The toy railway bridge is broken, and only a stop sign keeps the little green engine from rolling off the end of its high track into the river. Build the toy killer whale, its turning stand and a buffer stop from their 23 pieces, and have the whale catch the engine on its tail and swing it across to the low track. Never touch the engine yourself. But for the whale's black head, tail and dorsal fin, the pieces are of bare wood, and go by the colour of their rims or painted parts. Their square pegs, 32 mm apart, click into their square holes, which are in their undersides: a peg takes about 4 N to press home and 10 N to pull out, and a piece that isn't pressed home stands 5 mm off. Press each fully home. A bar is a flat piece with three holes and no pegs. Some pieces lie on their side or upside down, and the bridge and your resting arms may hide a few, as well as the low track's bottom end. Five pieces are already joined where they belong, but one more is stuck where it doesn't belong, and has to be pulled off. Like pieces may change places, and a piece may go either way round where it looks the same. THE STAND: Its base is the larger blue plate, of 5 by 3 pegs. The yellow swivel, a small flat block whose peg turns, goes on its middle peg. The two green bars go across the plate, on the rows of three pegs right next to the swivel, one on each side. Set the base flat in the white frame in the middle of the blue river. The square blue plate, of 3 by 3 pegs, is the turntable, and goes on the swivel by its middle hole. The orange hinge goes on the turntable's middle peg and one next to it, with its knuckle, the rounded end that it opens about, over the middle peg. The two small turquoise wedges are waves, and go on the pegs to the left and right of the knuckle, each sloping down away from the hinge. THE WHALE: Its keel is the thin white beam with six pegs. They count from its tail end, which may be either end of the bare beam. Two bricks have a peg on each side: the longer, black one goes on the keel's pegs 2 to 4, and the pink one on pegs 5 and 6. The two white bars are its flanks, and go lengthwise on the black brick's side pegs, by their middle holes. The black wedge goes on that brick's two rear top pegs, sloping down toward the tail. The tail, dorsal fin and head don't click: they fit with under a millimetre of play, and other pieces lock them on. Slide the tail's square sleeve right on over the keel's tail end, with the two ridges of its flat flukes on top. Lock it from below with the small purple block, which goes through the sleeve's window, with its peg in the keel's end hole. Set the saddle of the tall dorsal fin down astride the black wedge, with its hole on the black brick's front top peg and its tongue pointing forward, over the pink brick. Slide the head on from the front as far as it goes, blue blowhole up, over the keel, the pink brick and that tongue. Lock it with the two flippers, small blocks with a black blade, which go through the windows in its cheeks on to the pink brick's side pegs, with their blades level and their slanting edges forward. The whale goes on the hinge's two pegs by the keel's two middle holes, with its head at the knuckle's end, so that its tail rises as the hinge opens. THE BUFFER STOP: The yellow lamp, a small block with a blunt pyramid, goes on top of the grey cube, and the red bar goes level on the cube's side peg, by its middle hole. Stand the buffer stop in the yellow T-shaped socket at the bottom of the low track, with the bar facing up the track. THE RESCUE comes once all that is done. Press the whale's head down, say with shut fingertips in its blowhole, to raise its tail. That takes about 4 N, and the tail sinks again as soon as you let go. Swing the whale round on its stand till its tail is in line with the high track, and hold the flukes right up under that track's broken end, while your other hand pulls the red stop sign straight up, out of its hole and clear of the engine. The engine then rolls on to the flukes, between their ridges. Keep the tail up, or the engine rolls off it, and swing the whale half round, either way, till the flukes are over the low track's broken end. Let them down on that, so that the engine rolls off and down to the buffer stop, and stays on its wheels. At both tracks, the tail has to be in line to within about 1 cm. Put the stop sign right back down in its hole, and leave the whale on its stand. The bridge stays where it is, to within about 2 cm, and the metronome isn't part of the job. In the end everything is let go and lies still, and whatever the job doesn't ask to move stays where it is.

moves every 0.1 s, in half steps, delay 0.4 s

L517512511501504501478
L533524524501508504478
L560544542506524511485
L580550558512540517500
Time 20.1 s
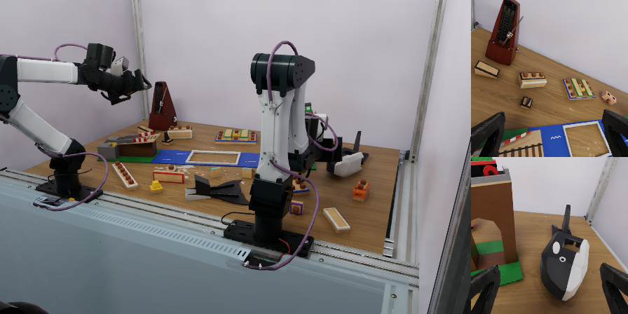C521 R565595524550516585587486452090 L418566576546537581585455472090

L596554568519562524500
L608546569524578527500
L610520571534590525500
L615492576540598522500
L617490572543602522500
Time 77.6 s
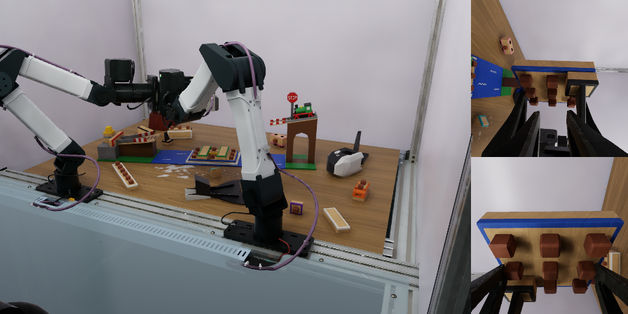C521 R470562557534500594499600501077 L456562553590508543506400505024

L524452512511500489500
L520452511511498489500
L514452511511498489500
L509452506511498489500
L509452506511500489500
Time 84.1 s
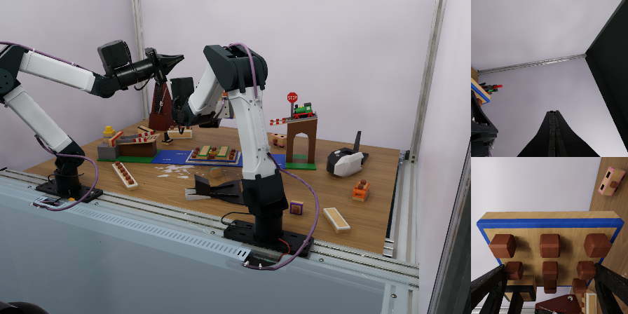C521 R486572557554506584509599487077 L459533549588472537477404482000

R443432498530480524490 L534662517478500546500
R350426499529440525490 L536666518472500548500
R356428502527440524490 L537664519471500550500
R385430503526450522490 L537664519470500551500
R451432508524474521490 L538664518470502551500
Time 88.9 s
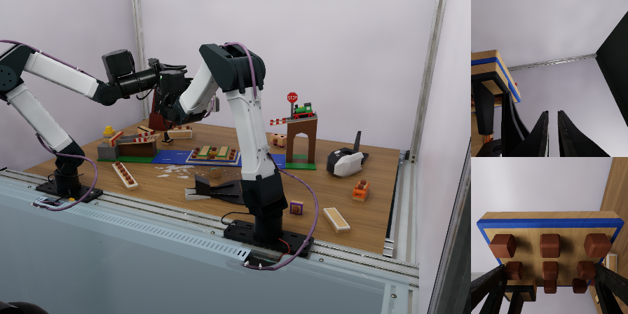C521 R470564557534500594501600500077 L460541549589477539483403483022

R494490497 L513574513485498521500
R496490499 L514576511485498521500
R496490499 L513576510485498521500
R496492499 L499578507485498521500
R496492499 L484580502483498523500
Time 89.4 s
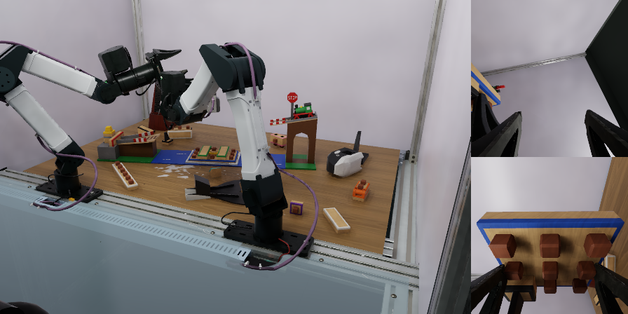C521 R471564557535500594501600499077 L459537549588472538478405480058

R496492499 L463580495483496523500
R501496499 L449580489483496523500
R511500503 L442556502483492523500
R516508501496504499490 L441526515485490521500
R524550501481508485490 L445416528500486500500
R521586504470508476490 L448324533515484481500
R501598504461502465490 L467268551524482473500
R482598502456494457490 L475262565524478473500
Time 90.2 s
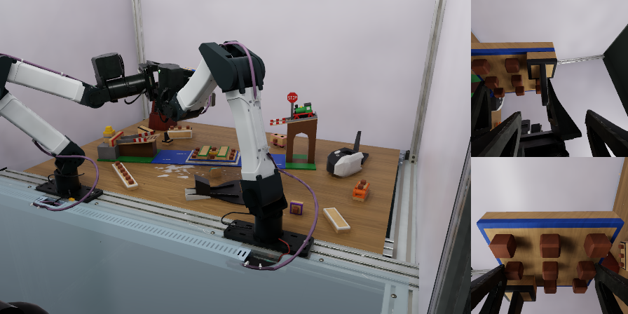C521 R467554557531493595491599511077 L453551548590491542494401491059

R455594498448482447490 L480300587521478476500
R432586492443470441490 L483334601520478480500
R409588481436456434490 L480390603520480480500
R395580470431446430490 L481420596521486479500
R402580457427442432490 L481424568527492476500
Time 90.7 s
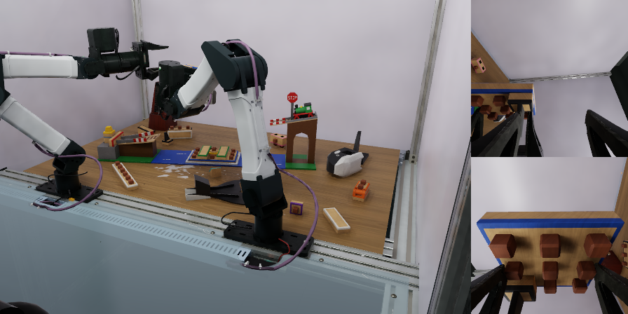C521 R467555556530495595494600507077 L447533558585496552500400494059

R413588446424440432490 L482406555534496471500
R436602434419440435490 L488382527542498468500
R454616424416442437490 L489364506543500467500
R478624411412444442490 L487354490546500467500
R496626401407448446490 L487354487545500468500
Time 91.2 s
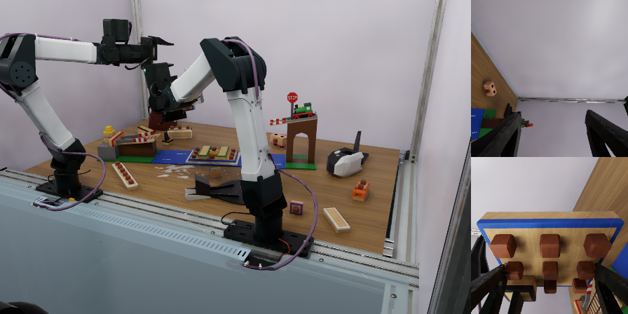C521 R452566554508516598521596482077 L447536579579508561507400504059

R516628392402454452490 L486358489543498470500
R534630388396460457490 L484360490542498468500
R555636386389468465490 L484366490541498470500
R576644385384478467490 L486386489536498474500
R592636386382488475490 L487410487531498480500
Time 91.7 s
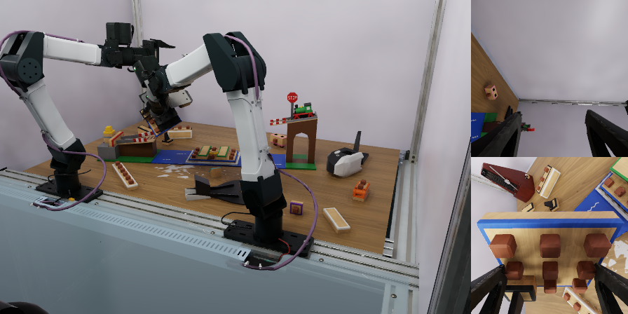C521 R439579544484558579555572458077 L447538584579508561507400505059

R595618386384496484490 L491432489525500483500
R591600396392506493490 L494452494520500488500
R585590404400512497490 L499468499514500491500
R568590419419512497490 L500482500510500496500
R553592426433508497490 L500490500506500497500
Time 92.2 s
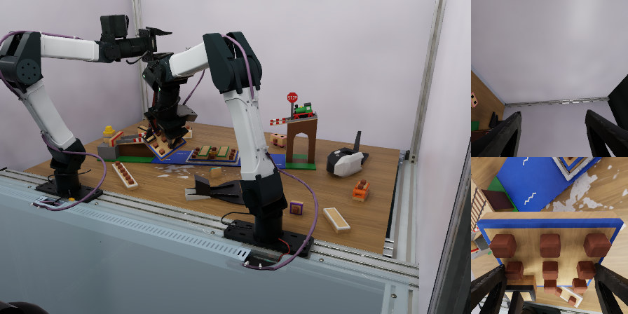C521 R445595531480591536567539437077 L446526583578494562498400494059

R536582434450502494490
R529580436460500492490 L501504501
R523564442469498489490 L503508503
R525550449473498488490 L503510503
R525536452474496489490 L503510503
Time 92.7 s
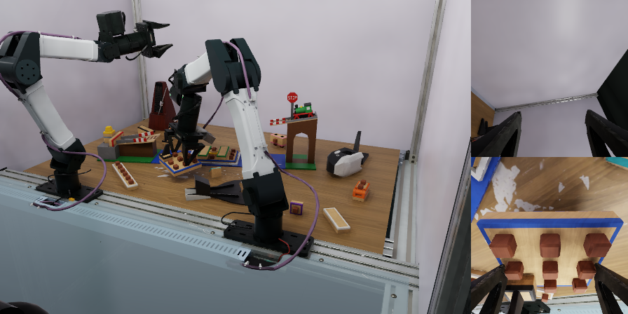C521 R456608526477597501559515420077 L445520582578486561493401486059

R525534452473498488490 L503510503
R528534449473498488490 L503510503
R528534449473496485490 L503510503
R529530450474498486490 L503510503
R526522456477498486490 L503508503
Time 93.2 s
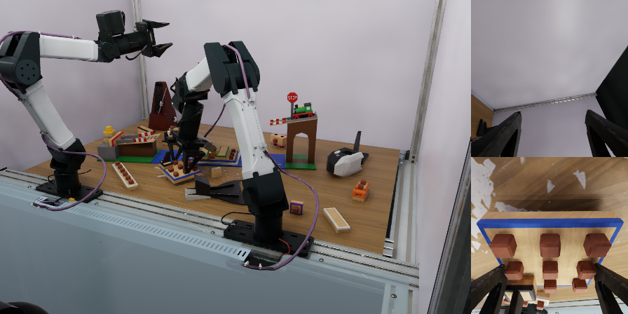C521 R456613525475597497558513420077 L445520582578485561492401485059

R522510463481498490490 L501508501
R519508466484498490490 L501508501
R515506476489500492490 L500506500
R511504483494500494490 L500506500
R507500493 L500506500
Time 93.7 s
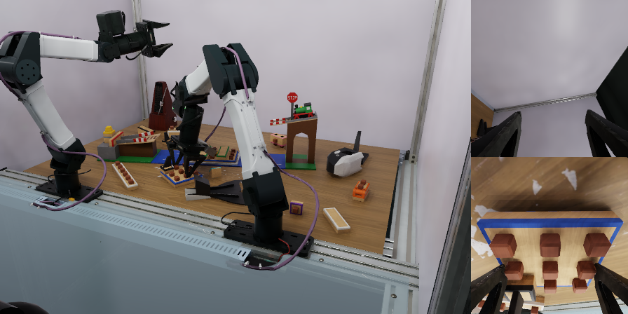C521 R457616523476597493559508420077 L445520583578485561492401485059

L500504500
hold
hold
hold
hold
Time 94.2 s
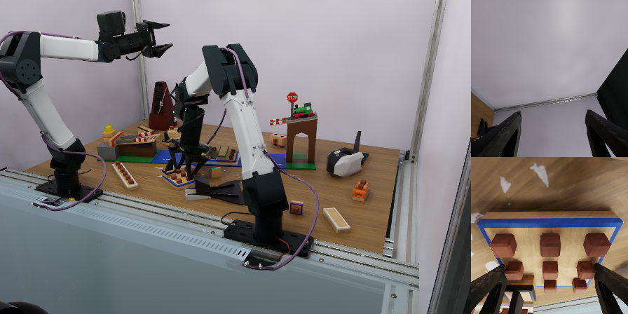C521 R459617519480597486560501420077 L445520583578486561493401486059

hold
R501500499500500500514
R501500499500500500513
R500498500500500500511
R496496507
R496496507
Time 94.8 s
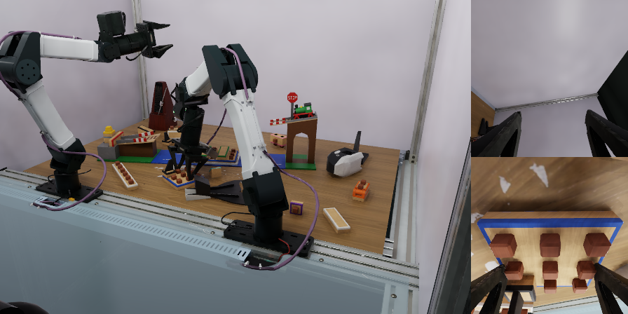C521 R459617519480597486560501420077 L445521583578486561493401487059

R496496507
R499480510 L500518486501500501469
R503462511 L497534472503502503469
R507438515 L495562448509504514479
R512414520 L492568428517508522500
R512408534497500514500 L492574405530514538500
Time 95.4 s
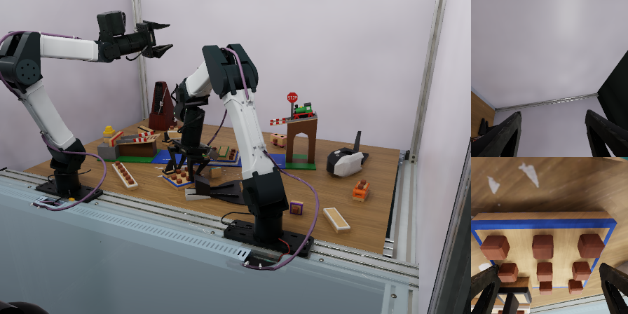C521 R460618518480597485560499420088 L445521583578486561493401487054

R516412541488502527500 L492588394537520550500
R509446542479502536500 L494610388539524566500
R496486533471500541500 L496628390541526576500
R480528506471496533500 L497636394541528584500
R467540488476496527500 L496642398541528587500
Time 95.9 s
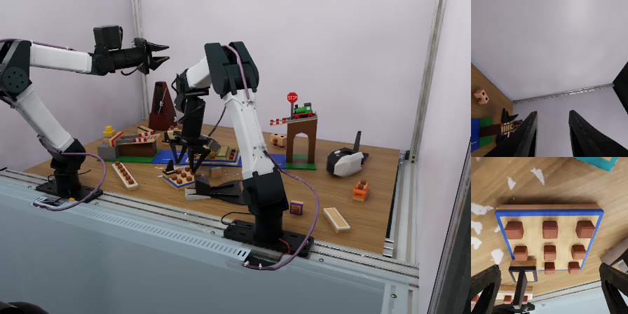C521 R460611519481597484560498420088 L444533575581493559503401484029

R466518486489496520500 L492646403541526590500
R470500493496498516500 L486652408539524591500
R476496502499498513478 L479656413541520593500
R479496505500498511478 L475656417541518593500
R482496504502498510486 L469658420542514591500
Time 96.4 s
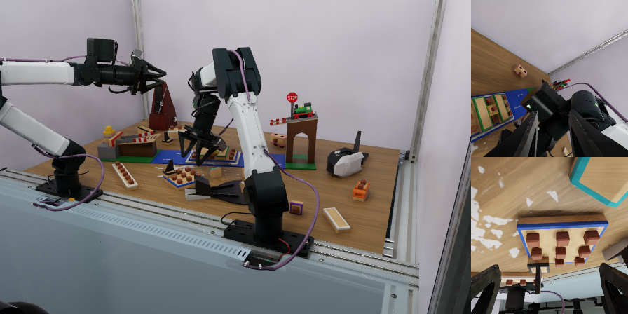C521 R463609526466590473558498418088 L443550553588514545535417457028

R483498506502498510500 L464656423545510589500
R485498507502500507500 L461644437542504577500
R489500506502500507500 L464632451539498566500
R492500506 L474618478533490552500
R496500504 L483604495527486538500
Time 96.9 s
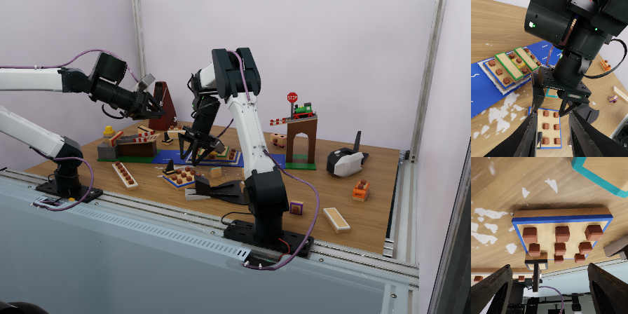C521 R462609524462588471558498419067 L444576528581550531554458427028

L496578516520484520500
L513552527513484504500
L519520527508484491500
L520498522504486487500
L510492518506490489500
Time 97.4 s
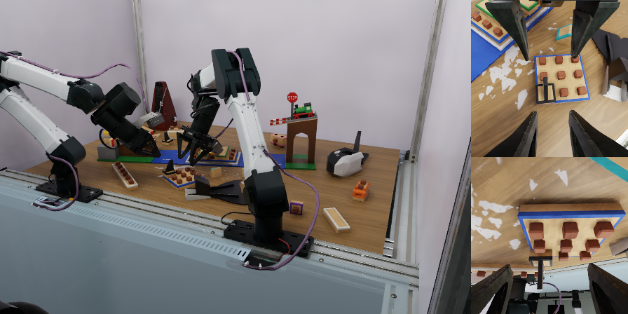C521 R460609525459587471559500419067 L441601514560573534553496415028

L503494517504490493500
L500498517504490496500
L497498517504490496500
L497500514503492497500
L497502509501494499500
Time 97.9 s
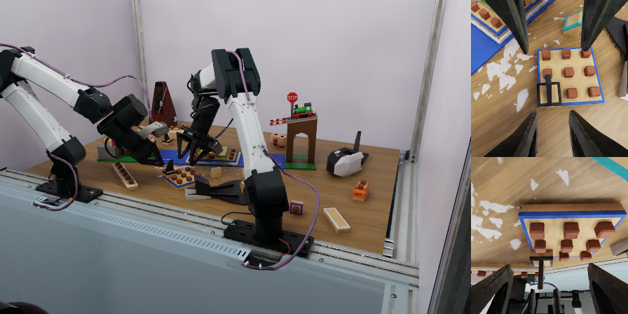C521 R460609525459587471559501419067 L443606515558573538556499417028

L499500504
hold
hold
hold
hold
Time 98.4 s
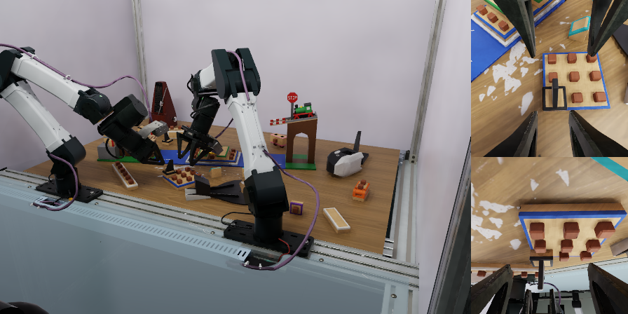C521 R460609525459587471559501419067 L443606517557571541558500419028

R499508496
R497518489500498500500
R493528485
R490534479
R488530480
R489524486
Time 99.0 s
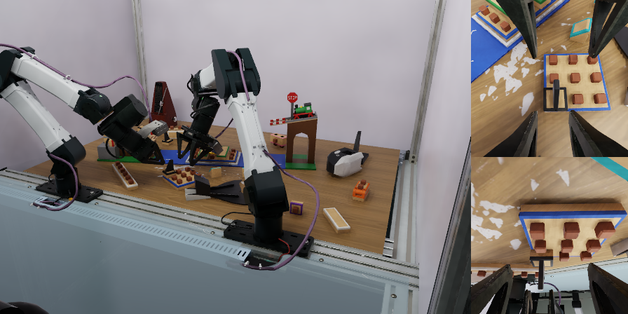C521 R460609525459587472559501419067 L443606517557571541559499419028

R491522486
R494522486
R496520484
R493518485
R493520485
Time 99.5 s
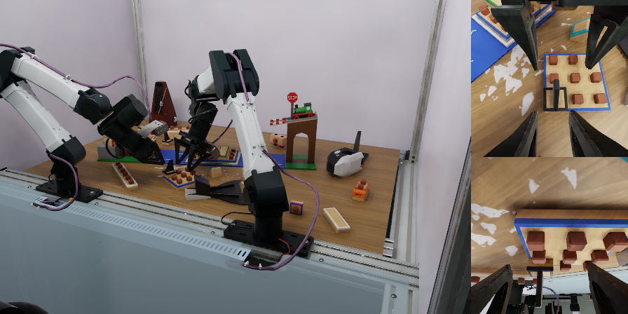C521 R458613524459587472560502420067 L443606517557571541559499419028

R496518484494504497500
R497514486494504497500
R500512486494504497500
R501512484494504497500
R501512484494504497500
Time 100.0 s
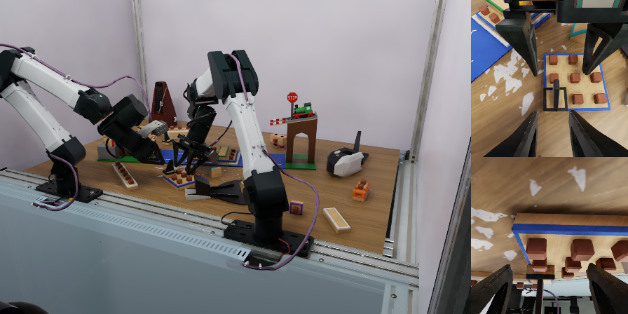C521 R457616523459587472561503421067 L443606517557571541559499419028

R501508487494502497500
R500502494
hold
hold
hold
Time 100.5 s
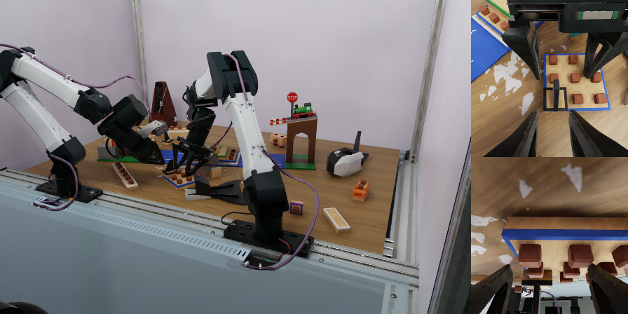C521 R457617522459587471560502420067 L443606517557571541559499419028

L510508501
L521514504503500500500
L528522508
L533518509
L530508512501500493500
L527506510500500492500
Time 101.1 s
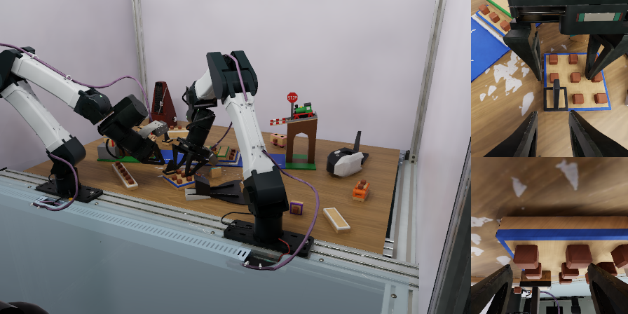C521 R456618522460587471560501420067 L443606517557571541559499419028

L524506507501502493500
L521508504500504494500
L517508505500504494500
L516510507
L517510505
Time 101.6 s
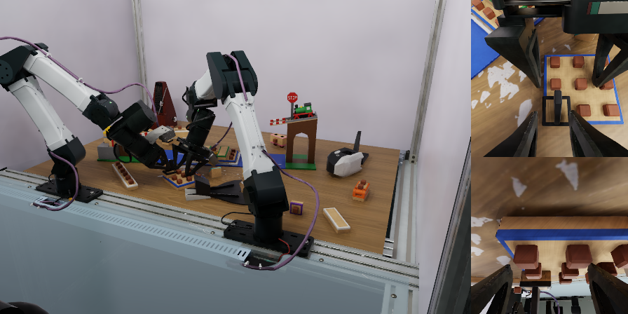C521 R456618522460587471560501420067 L447611520555572543561501421028

L514508503
L511502500
L507500498
L504500499
hold
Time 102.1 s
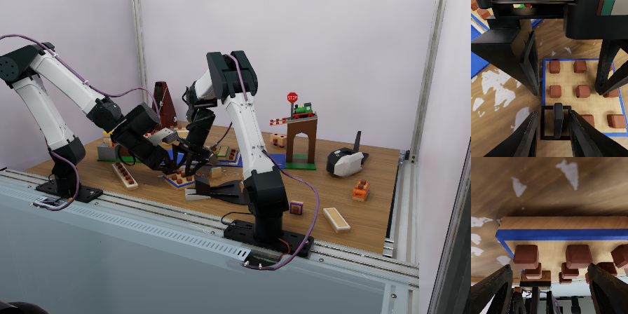C521 R456618522460587471560501420067 L449613521555572543561501420028

hold
hold
hold
hold
hold
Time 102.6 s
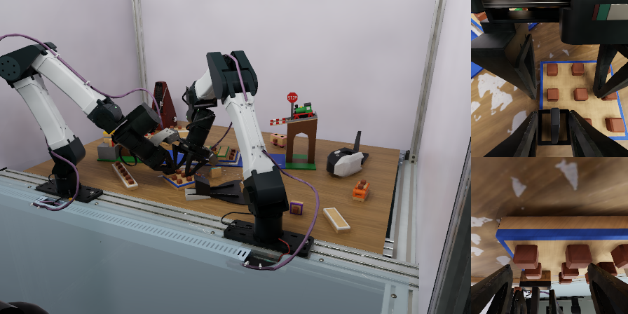C521 R456618522460587471560501420067 L450613521556571542560500420028

L500500500500500500481
L500500500500500500481
L500500500500500500488
hold
hold
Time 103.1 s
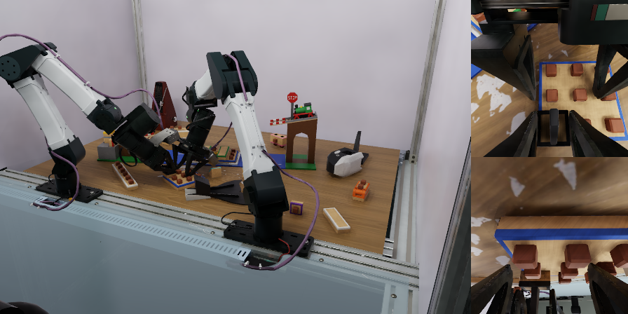C521 R457618521460587471560500420067 L450613521557570542559500420025

hold
R500500500500500500465
R500500500500500500465
R500500500500500500477
R499500501500500500488
R500500500500500500488
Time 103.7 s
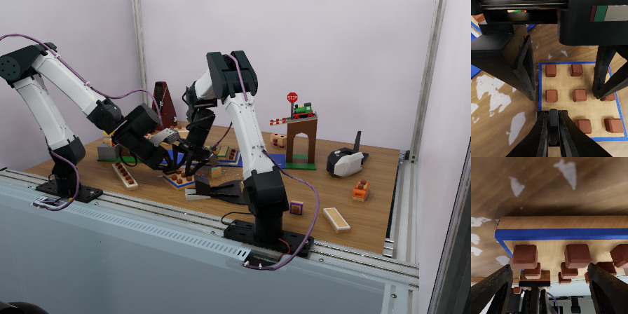C521 R457618521460587471560500420061 L450613521557570542559499420010

R499500501500500500488
L500500500500500500491
L500500500500500500491
L500500500500500500495
L500500500500498500495
L500500500500500500495
